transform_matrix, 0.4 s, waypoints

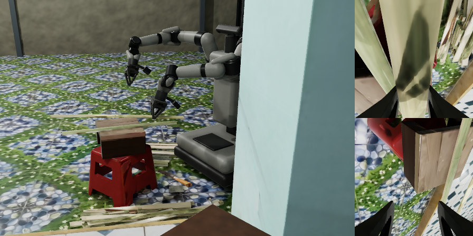R 445 -307 537, 38 38 -84, 17 87 47, 47. L 470 -1 435, 34 -9 -93, 35 93 4, 30. Camera 1286 1455 1032, -52 -78 -34, -84 55 0
right matrix: -0.910 0.174 0.376 0.445 0.324 0.866 0.382 -0.307 -0.259 0.469 -0.844 0.537; gripper: 0.047
left matrix: -0.869 0.354 0.345 0.470 0.344 0.934 -0.092 -0.001 -0.355 0.039 -0.934 0.435; gripper: 0.030

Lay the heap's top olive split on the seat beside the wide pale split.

right matrix: -0.910 0.175 0.376 0.445 0.324 0.866 0.381 -0.307 -0.259 0.469 -0.845 0.537; gripper: 0.048
left matrix: -0.911 0.306 0.278 0.416 0.297 0.952 -0.074 -0.099 -0.287 0.015 -0.958 0.412; gripper: 0.000
